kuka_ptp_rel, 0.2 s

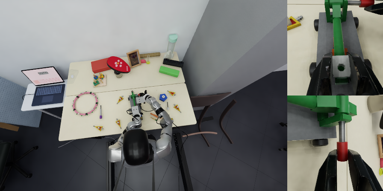R joints -60 -29 43 35 -14 2 35, 432 -31 65, 59 54 -61, 70 4 71, 14. L joints -27 -1 -33 -18 -45 50 72, 320 19 61, 85 10 -52, 11 -99 -1, 19. Camera 45 -41 994, 38 -2 -93, -9 -100 -2

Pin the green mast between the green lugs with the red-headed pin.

R: PTP_REL {A1 -0.02, A2 0.01, A3 -0.01, A4 -0.18, A5 -0.03, A6 0.18, A7 0.07}
R: GRIP(0.0)
L: PTP_REL {A1 -0.09, A2 -0.02, A3 -0.06, A4 0.33, A5 0.15, A6 -0.23, A7 -0.15}
L: GRIP(0.0)
